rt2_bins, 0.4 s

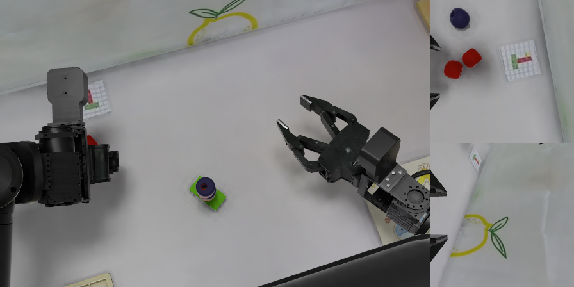R 339 -147 125, 84 48 -26, 50 -87 0, 46. L 362 176 73, 16 -3 -99, -22 -97 0, 48. Camera 179 27 928, 18 -5 -98, -28 -96 0

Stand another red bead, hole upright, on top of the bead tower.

0 128 128 128 128 128 128 144 133 129 109 129 137 127 143
